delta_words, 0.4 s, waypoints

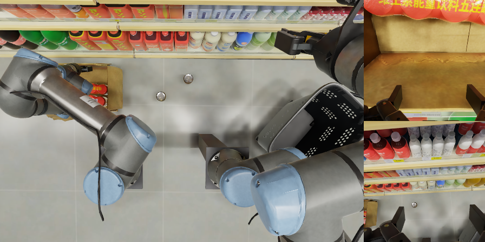R 250 473 142, 1 88 47, 100 0 -3, 88. L -562 1440 230, 1 97 25, -100 1 0, 87. Camera 503, 2 100 -6, 100 -2 0

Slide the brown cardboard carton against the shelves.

L left 5 up 6 away 6 tipleft 1
